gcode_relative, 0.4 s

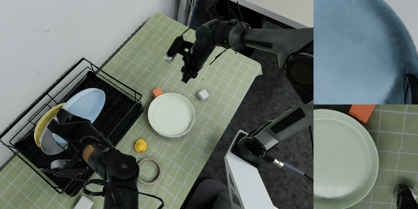R 294 -407 169, 14 0 -99, 9 -100 2, 22. L 453 -41 321, 96 -16 -24, 28 31 91, 3. Camera 179 -13 773, 21 -35 -91, -84 -55 2

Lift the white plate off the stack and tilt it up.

T1 G91 G1 X-10.6 Y-2.6 Z-22.7 A8.6 B3.7 C-3.9 S23.0
T2 G91 G1 X7.1 Y12.7 Z-4.5 A9.8 B-3.0 C1.6 S0.0
